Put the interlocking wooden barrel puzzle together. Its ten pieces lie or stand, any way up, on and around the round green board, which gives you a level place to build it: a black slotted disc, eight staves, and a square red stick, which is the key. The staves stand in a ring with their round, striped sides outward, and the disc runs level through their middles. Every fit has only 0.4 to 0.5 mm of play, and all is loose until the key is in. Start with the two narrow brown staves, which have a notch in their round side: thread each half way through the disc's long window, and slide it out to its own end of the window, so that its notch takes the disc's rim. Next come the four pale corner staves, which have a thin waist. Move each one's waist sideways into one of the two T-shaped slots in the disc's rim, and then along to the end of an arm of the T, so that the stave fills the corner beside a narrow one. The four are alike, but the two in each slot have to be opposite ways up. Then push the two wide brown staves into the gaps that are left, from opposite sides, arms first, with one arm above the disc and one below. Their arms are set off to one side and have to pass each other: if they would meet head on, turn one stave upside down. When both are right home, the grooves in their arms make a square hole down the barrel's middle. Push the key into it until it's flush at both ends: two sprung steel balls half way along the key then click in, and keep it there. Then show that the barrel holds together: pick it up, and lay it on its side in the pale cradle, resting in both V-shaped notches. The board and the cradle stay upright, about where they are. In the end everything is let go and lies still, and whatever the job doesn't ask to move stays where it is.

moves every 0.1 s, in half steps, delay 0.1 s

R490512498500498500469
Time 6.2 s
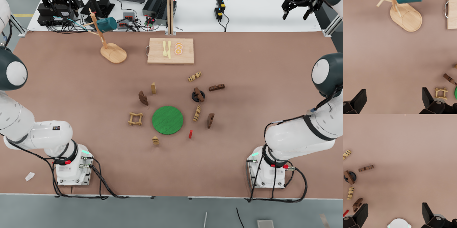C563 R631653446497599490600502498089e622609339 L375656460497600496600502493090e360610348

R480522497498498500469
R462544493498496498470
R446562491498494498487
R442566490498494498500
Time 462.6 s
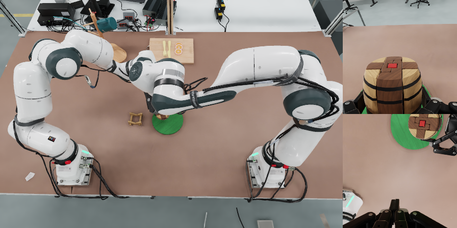C563 R508704370548586514472500596004e587616336 L479755380524564427403512479084e387633378

L398474497556504507490
L400474497556506509490
L400474499558506508490
L402474501558506510490
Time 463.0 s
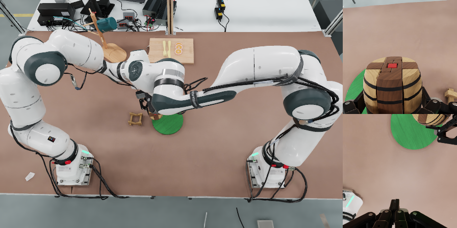C563 R508704370548586514472500596004e587616336 L470754381520581445402515486084e382621365

L402472503558506510490
L400472505558506510490
L400472509558504512490
L400472511558502512490
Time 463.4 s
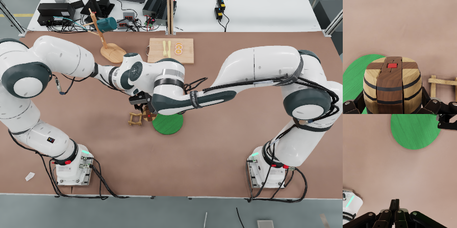C563 R508704370548586514472500596004e587616336 L462752382515593467401515497084e378614350

L400472511558500512490
L402472513558500512490
L402470515558500512490
L402470517558500514490
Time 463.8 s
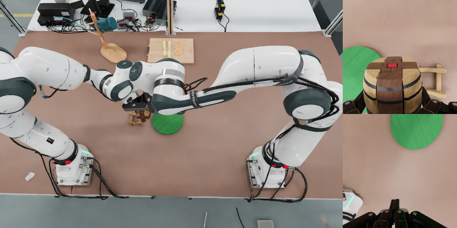C563 R508704370548586514472500596004e587616336 L453751382510599491401510505084e373610337

L404470518558500512490
L420472518546498509490e461498375
L425482524540496507490e473502389
L425490532538496509490
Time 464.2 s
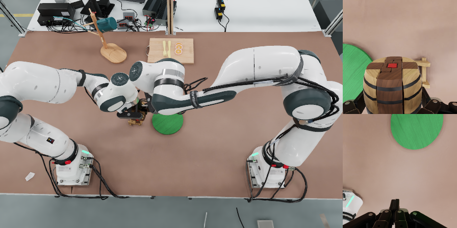C563 R508704370548586514472500596004e587616336 L447750381506599508401505510084e369608326

L435492536532494507490
L445500533524492505490
L455504531518492502490
L461506531516492502490
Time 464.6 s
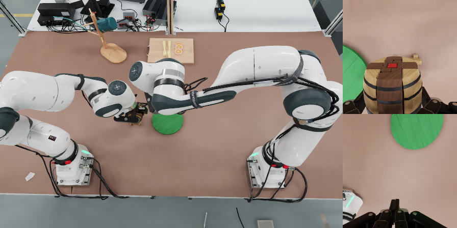C563 R508704370548586514472500596004e587616336 L443751381503598518401501512084e369609320

L463510529514492502490
L465510525512492502490
L469512523510492500490
L473516521508492500490
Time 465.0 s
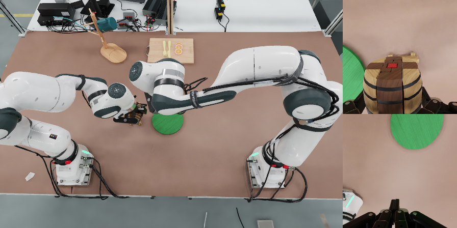C563 R508704370548586514472500596004e587616336 L442752382502598521401500512084e370609320

L473514521506492500490
L474510519506492500490
L474506519506492500490
L476502519506492500490
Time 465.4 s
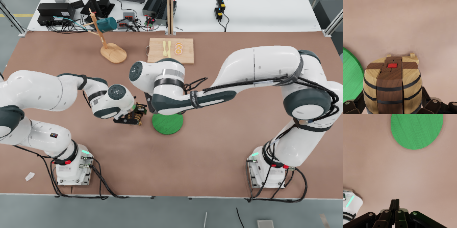C563 R508704370548586514472500596004e587616336 L442754382502598521401500512084e371609322

L477498521506492500490
L477498521506492500490
L476498519506494500490
L480498513506496500490
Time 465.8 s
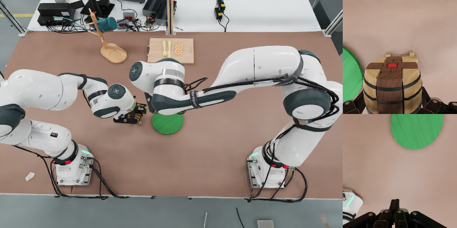C563 R508704370548586514472500596004e587616336 L440755384502598522400500510084e372609323

L486496508506498500490
L492494504
L496490504
L496490504
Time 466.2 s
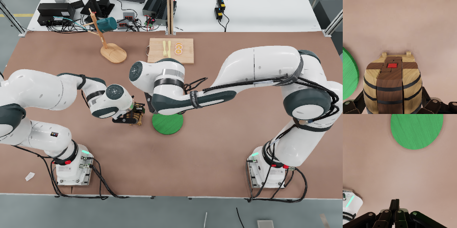C563 R508704370548586514472500596004e587616336 L439755384502597523400500509084e372609322

L498492504
L498496500
hold
L502502496
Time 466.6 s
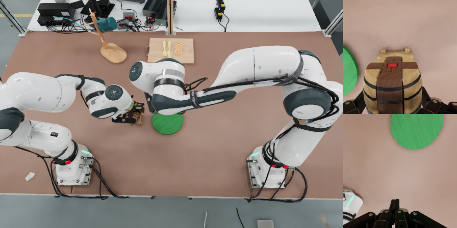C563 R508704370548586514472500596004e587616336 L438754386502597525400500509084e371609320

L502504494
L502502496
L502502496
L502502496
L502502496
L502502496
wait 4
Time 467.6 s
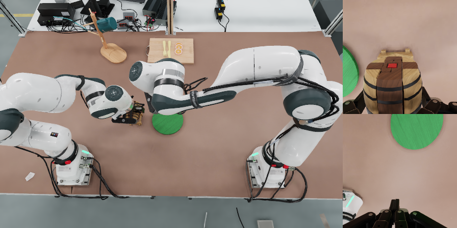C563 R508704370548586514472500596004e587616336 L439754385502597525400500509084e371609320

hold
L500504498
L502504498
L502502498
L502506498
L502510498
L502520498
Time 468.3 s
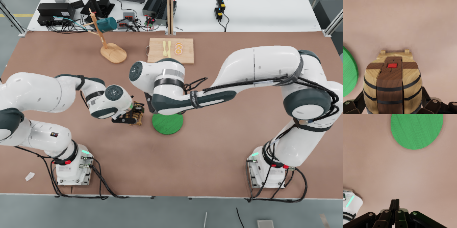C563 R508704370548586514472500596004e587616336 L438754385502597524400500508084e371609320

L504530500500500498490
L504536502
L506536506
L510532506498502494490
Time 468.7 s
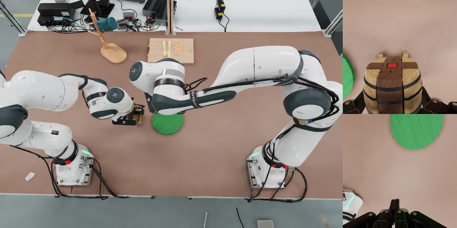C563 R508704370548586514472500596004e587616336 L437758384500597525400498507084e373609323

L512526504498502492490
L518520504498502492490
L520514503500504492490
L522512503500504492490
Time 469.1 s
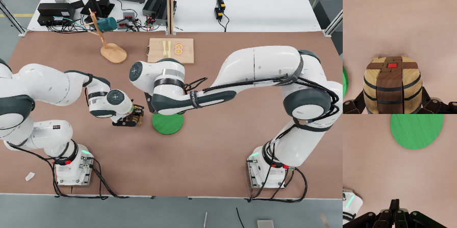C563 R508704370548586514472500596004e587616336 L436762384500597524400498506084e375609330

L522510503500504492490e471504599
L522508503498504492490e461506603
L522506499496502492490e457506601
L518504498492502494490e462506581
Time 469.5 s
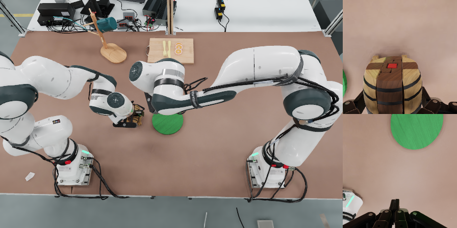C563 R508704370548586514472500596004e587616336 L436764385501596527400499507084e375610337

L516502496494502494490
L514500496496504496490
L512500498
L510498500
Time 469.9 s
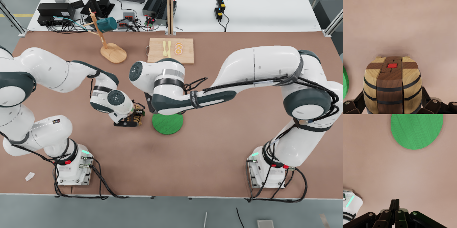C563 R508704370548586514472500596004e587616336 L437765385502597524400500506084e371610344

L510498500
L508498500
L506498502
L504498502
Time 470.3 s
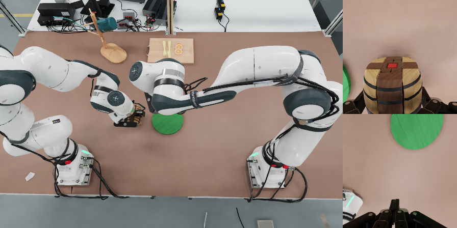C563 R508704370548586514472500596004e587616336 L438765384503597524400501508084e371611346

hold
hold
hold
hold
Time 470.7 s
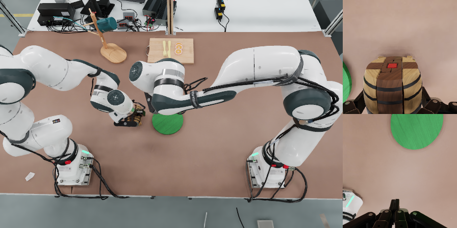C563 R508704370548586514472500596004e587616336 L439765385503597524400502508084e370611346

hold
hold
hold
L498502502
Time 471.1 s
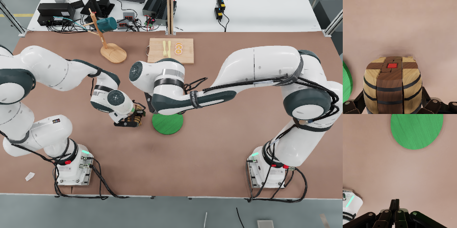C563 R508704370548586514472500596004e587616336 L439765384504597524400502508084e370611346

L498504502
L498504502
L500504500
L504504496
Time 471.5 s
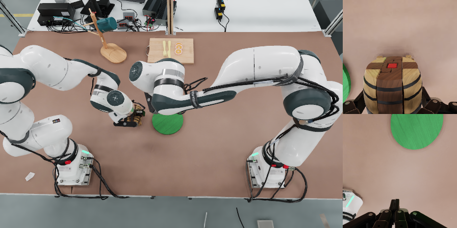C563 R508704370548586514472500596004e587616336 L438765385503597524400501508084e370611347

L506504496
L506502496
L504502496500500500514
L502500498500500500506
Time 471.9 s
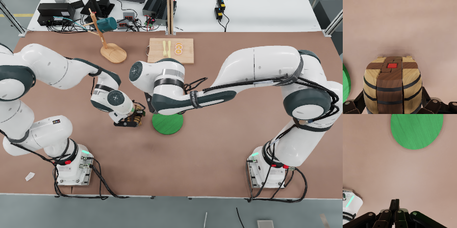C563 R508704370548586514472500596004e587616336 L438765385503597524400502508084e369611349

L498500500500500500506
hold
L494502498
L494502498
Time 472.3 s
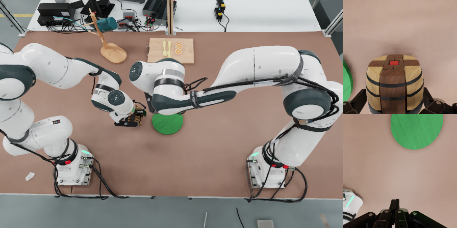C563 R508704370548586514472500596004e587616336 L439765385504597524400502508089e369611349

L494502498
L494502498
L494502498
L494502498
L494502498
L494500498
L494496498
L496488496
L496480498
L492472504506502500500
L492464510514504500500e532488353
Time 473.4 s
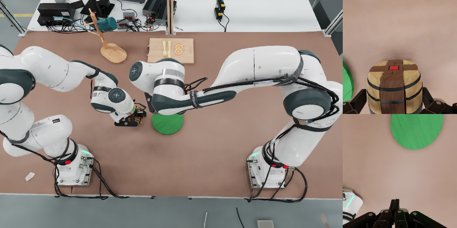C563 R508704370548586514472500596004e587616336 L438765382503599517400502506089e371610342

L500448512518504500500
L504436510516504498500
L502440510514504498500
L496450508510504500500
